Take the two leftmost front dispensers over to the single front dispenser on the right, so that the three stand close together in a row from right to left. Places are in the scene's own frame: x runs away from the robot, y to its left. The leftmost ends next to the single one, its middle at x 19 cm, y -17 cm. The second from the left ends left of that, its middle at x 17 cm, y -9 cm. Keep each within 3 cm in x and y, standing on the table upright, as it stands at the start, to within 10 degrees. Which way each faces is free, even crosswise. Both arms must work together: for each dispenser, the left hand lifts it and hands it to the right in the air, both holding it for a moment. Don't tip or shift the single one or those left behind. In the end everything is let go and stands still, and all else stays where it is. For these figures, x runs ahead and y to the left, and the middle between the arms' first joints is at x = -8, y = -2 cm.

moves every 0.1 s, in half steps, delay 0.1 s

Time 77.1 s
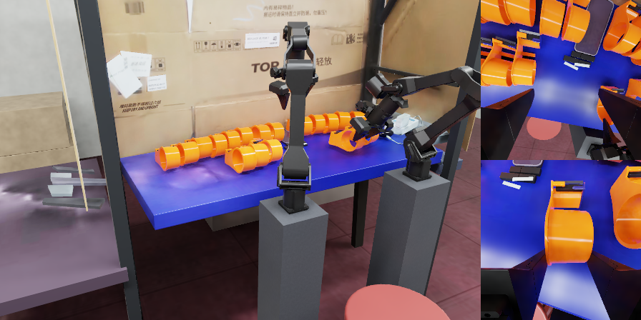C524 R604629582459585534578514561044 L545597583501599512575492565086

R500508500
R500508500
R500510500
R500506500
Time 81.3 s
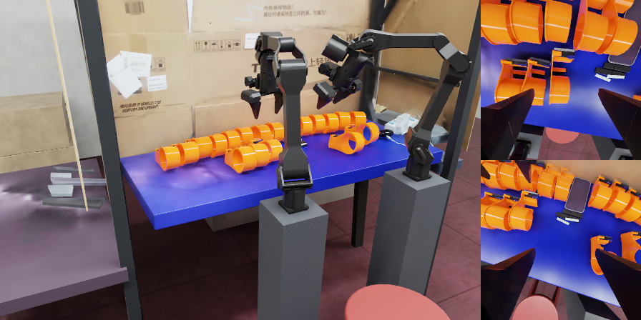C524 R570592569466585540575498566080 L519605577497600504581500559086

L388544431487512504500
L403540431487512501500
L424534436487510501500
L445526447492508500500
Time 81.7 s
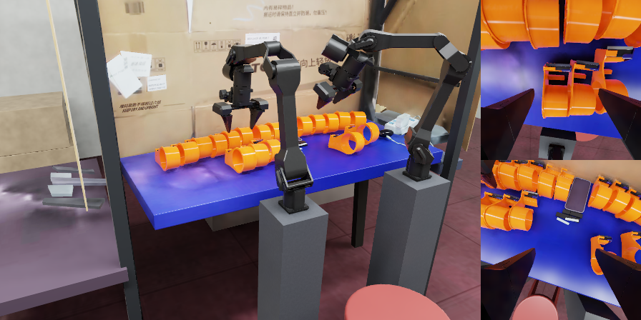C524 R570592569466585540575498566080 L496615562496600495586506551086

L468516467494506500500
L485506486
hold
hold
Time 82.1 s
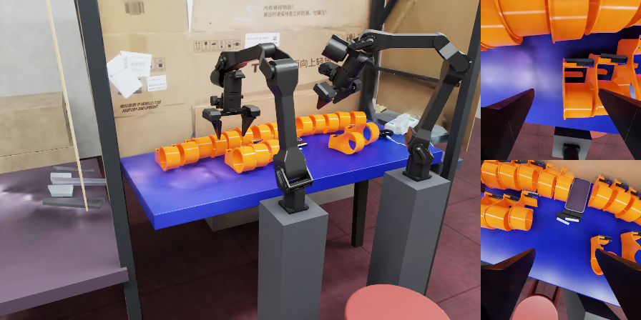C524 R570592569466585540575498566080 L492616558496600493587507549086

hold
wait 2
L497512500500500500460
L496522498500500500460
L496528498500500500460
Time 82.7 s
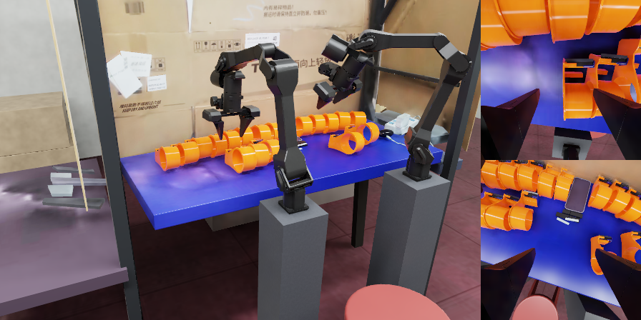C524 R570592569466585540575498566080 L492617558496600493587507549061

L496528498500500500476
L499528499
L499526499
L499528499
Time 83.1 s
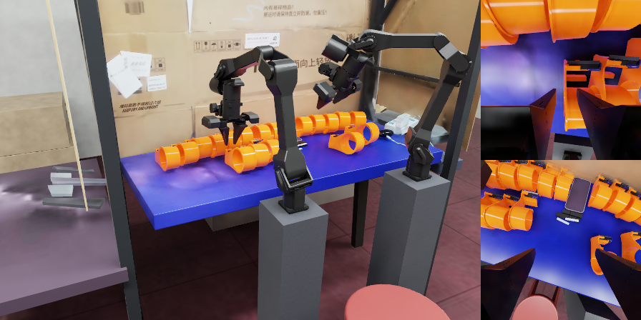C524 R570592569466585540575498566080 L491623558496600493587507549027

L499528499
L499528499
L499526499
L497528497
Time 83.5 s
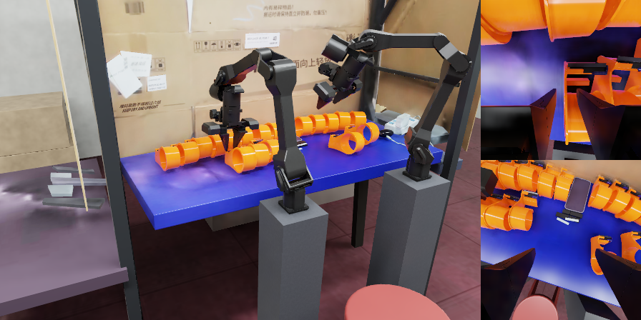C524 R570592569466585540575498566080 L491629558496600493587507549027

L499528499
L499528499
L499528499
L499516499500500500473
